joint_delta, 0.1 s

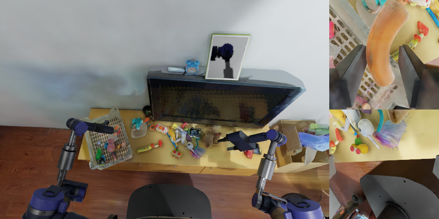R joints 111 -80 -57 -87 38 114 15, 458 -334 217, 5 59 -81, -31 -76 -57, 90. L joints 68 74 -93 -95 -42 95 -9, 517 374 235, 22 -50 -84, -28 -86 44, 29. Camera 56 34 1436, 47 2 -88, 4 -100 0

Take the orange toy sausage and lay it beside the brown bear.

R519465517498534520522501 L514525483464456482531494
